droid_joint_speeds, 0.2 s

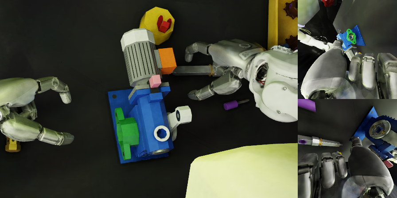R joints 92 -45 -28 94 -71 -1 -23, 453 -110 55, -14 30 -94, -99 5 16, 71, tips -57 -56 201, -54 -139 201, -22 -77 100, -1 -79 92, 17 -86 81. L joints 52 -83 18 117 -64 12 -6, 330 166 149, -27 -72 -64, 91 3 -42, 69, tips -56 59 199, -55 141 200, -21 76 100, 0 78 94, 19 84 83. Camera 140 211 900, 29 -24 -93, -3 -97 24

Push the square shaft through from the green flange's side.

[0.23, 0.48, -0.27, -0.12, -0.62, 0.24, -0.64, 0.22, 0.000, 0.000, 0.000, 0.000, 0.000, 0.000, 0.000, 0.000, 0.000, 0.000, 0.000, 0.000, 0.000, 0.000, 0.000, 0.00, 0.00, 0.00, 0.00, 0.00, 0.00, 0.00, 0.24, 0.000, 0.000, 0.000, 0.000, 0.000, 0.000, 0.000, 0.000, 0.000, 0.000, 0.000, 0.000, 0.000, 0.000, 0.000]
